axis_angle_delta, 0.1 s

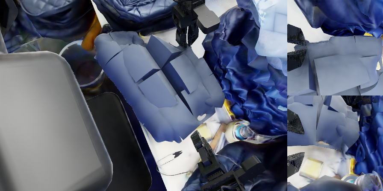R 357 -97 103, 14 72 -68, 35 -68 -65, 41. L 447 206 117, -1 -36 -93, -100 -8 4, 11. Camera 179 -51 1001, 7 16 -98, 92 -38 0

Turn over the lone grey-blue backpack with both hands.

right position: 0.2 -1.8 2.2; rotation: 0.86 -0.46 -0.24 0.4; gripper: 4.2
left position: -0.4 0.5 -0.5; rotation: 0.80 0.59 0.12 0.8; gripper: 0.0
